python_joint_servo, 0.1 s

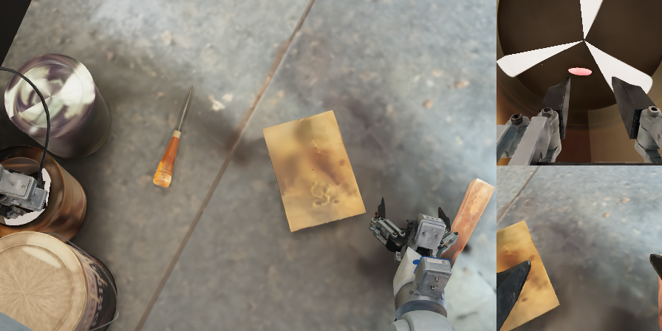R joints -90 69 23 115 21 -28 7, 427 -208 238, 81 12 -57, 14 -99 -1, 101. L joints 35 -14 54 -80 -2 8 32, 225 522 52, -1 1 -100, -100 -8 1, 37. Camera 136 3 1329, 24 8 -97, 31 -95 0
right.servo_j([-1.578, 1.204, 0.394, 2.014, 0.359, -0.483, 0.129])
right.gripper.move(0.101)
left.servo_j([0.619, -0.247, 0.944, -1.395, -0.040, 0.134, 0.561])
left.gripper.move(0.037)

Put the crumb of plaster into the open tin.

left.servo_j([0.601, -0.191, 0.932, -1.481, -0.043, 0.164, 0.586])
left.gripper.move(0.038)
